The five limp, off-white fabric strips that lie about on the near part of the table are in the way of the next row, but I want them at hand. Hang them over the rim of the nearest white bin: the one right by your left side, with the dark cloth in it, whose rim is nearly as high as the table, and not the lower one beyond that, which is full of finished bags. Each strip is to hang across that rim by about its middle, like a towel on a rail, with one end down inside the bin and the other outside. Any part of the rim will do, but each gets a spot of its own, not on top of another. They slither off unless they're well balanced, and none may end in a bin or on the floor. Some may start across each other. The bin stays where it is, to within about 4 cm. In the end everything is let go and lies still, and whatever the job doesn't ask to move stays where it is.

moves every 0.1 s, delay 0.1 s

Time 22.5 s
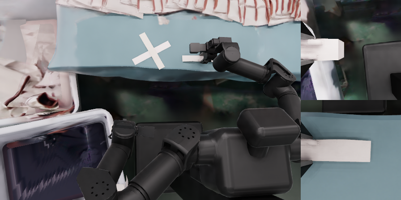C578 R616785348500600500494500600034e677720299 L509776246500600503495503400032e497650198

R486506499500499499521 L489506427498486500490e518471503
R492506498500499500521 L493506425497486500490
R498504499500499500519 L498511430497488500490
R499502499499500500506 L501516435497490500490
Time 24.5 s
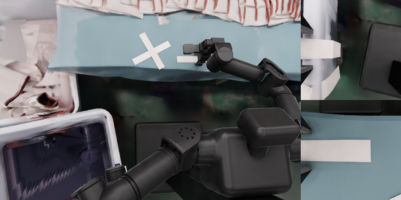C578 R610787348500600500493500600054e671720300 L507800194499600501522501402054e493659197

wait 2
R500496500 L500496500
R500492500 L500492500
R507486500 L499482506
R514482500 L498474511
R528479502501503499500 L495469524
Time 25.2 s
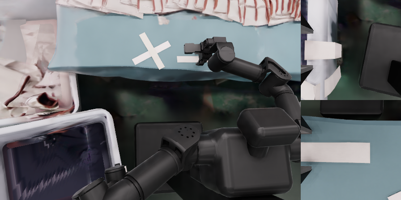C578 R611783347500600499493501600054e674718300 L507795195500600500522500403054e495654198

R537477502501504500500 L494466534500501500500
R550480503501505500500 L494471549501504500500e509472514
R557482503501506500500e550483494 L494478556501506501500e504482515
R562485503501507500500e551483490 L499486563501507501500
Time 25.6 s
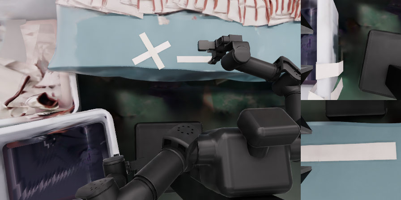C578 R628775347500600499498501600054e688714300 L505783210500600500520500402054e500643200

R563485503502507499500 L502492566501508501500
R562488502501508499500 L508495570502509500500
R561489501500508500500 L511496570502508500500e481519516
R562492500500508500500 L515496569503507500500e478524521
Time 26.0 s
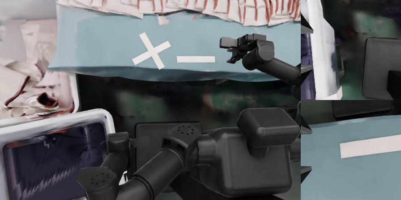C578 R653769348501600500509500600054e708708294 L507780236499600498510499401054e496646204

R563493500500508500500 L519495567502507500500
R563494499500509500500 L523495566502506500500
R563495499501510500500 L527495566503506499500
R555497499500508500500 L531495564502505499500
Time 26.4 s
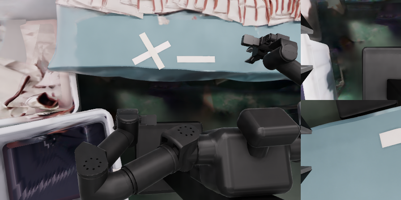C578 R678766348500600500521500598054e722704283 L514779261499600499502499400054e487660214

R547498498500507500500e519488481 L532495562502504500500
R533499499500506499500 L536494560503503499500
R524498500501504499500 L538494558502502499500
R511500500 L541495556
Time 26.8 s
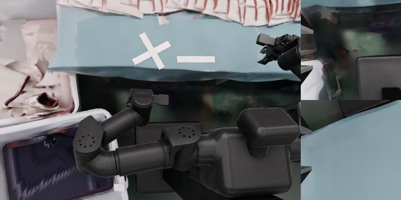C578 R694765348500600500529500596054e729701276 L528777284499600499497499400054e482681232

R506500499 L544495554
L546495550502500499505
L547496549502500499505e531551554
L549496546e537541555
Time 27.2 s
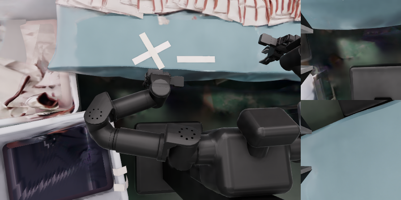C578 R696765348500600500530500595054e730700275 L546775306499600500497500400056e488703255

L550498542500498499500
L551496542
L552495541501498500500
L552495540
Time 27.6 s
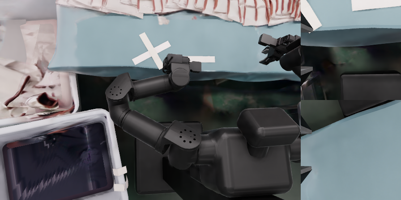C578 R696765348500600500530500595054e730700275 L567774322500600500499500400058e506715276

L553495539501498501500e552493547
L553495537501497501500e555489542
L553493537501497501500
L547495531
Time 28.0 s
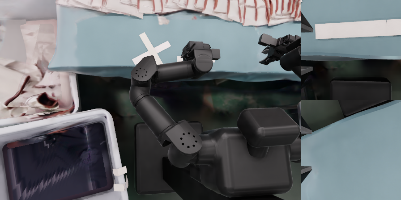C578 R696765348500600500530500595054e730700275 L589773337500600500502500400058e527714294

L541496526501498500500
L527497519
L518497512e521490509
L507498507e510491506
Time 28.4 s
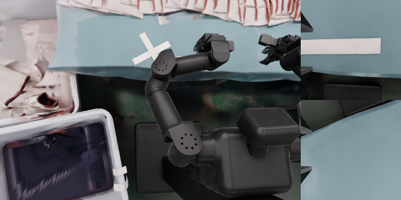C578 R696765348500600500530500595054e730700275 L604772346500600500504500400058e544712300

L502497504
hold
hold
hold
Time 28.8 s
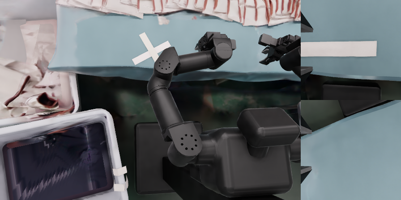C578 R696765348500600500530500595054e730700275 L605771347500600501504501400058e546711301

hold
L501504501
L503509501
L507519499499499500500
L510526499
L511529499
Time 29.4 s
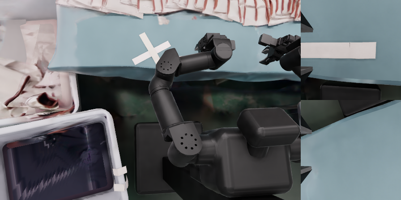C578 R696765348500600500530500595054e730700275 L607776348500600501505501400058e548713300

L509528499
L505522499
L503517498
L501511499
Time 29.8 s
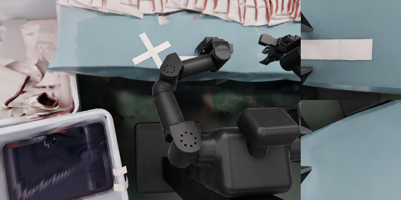C578 R696765348500600500530500595054e730700275 L610786348499600500505500400058e553719298

L501507499
L500503500500500500460
L501501500500500500460
L501501500500500500460
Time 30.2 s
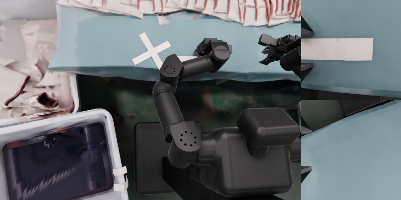C578 R696765348500600500530500595054e730700275 L610788348499600500506501400040e553720297

L500502499500500500468
L500502498500500500468
L500502498500500500468
L500497498
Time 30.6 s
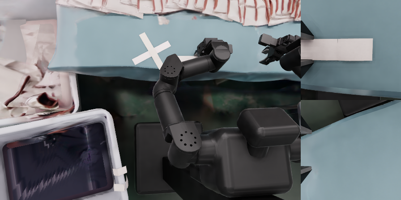C578 R696765348500600500530500595054e730700275 L611788348500600501506501400033e553720298

L500493498
L498481499
L496471500
L491466498
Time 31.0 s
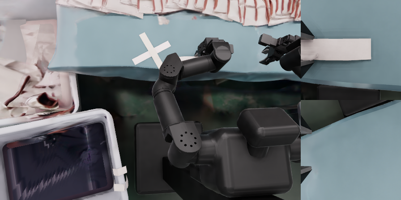C578 R696765348500600500530500595054e730700275 L610784347499600500506500400033e552718299

L487465495
L489472496
L493480498
L496490499
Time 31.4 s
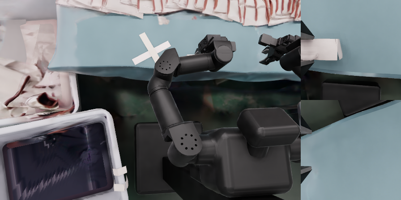C578 R696765348500600500530500595054e730700275 L606772344500600500506500400033e546711301

L498496501
hold
hold
hold
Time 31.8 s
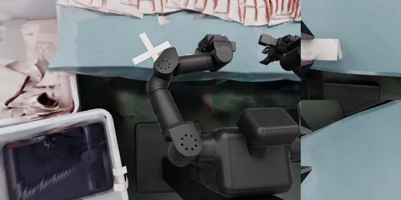C578 R696765348500600500530500595054e730700275 L605771344499600500506500400033e544710301

hold
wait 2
L494500497
L487500493500502500490
L474501486500504500490
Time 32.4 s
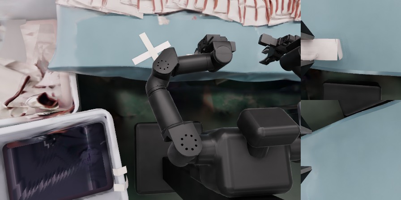C578 R696765348500600500530500595054e730700275 L603770344500600501505501400034e542710300

L465501480500505500490
L454502474499506500490
L448502469499507500490
L444502466499506500490e441491467
